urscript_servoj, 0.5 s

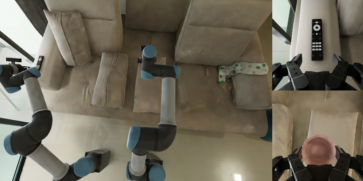R joints -180 -59 60 -107 272 -7, 775 -106 301, 29 4 -96, 13 -99 0, 68. L joints -144 -48 55 -123 -108 32, 665 808 248, 52 0 -86, 1 -100 0, 68. Camera 198 -88 1300, 32 3 -95, 10 -100 0
servoj([-3.1376, -1.0365, 1.0455, -1.8733, 4.7522, -0.1282]) # right
rq_move(52) # right
servoj([-2.5119, -0.8363, 0.9559, -2.1415, -1.8793, 0.5524]) # left
rq_move(51) # left

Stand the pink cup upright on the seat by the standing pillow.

servoj([-2.9184, -1.0584, 0.9576, -1.7823, 4.7088, 0.0114]) # right
rq_move(173) # right
rq_move(50) # left
